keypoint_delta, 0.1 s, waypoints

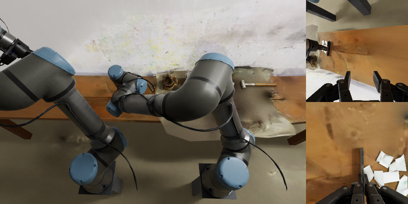R -147 935 602, 15 98 15, 97 -12 -20, 6. L -579 688 641, 50 86 -8, -87 50 -3, 51. Camera 953, -1 85 53, 100 1 0

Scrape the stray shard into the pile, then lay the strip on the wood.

R503499500504500499495501501 L500501499503497501495501501
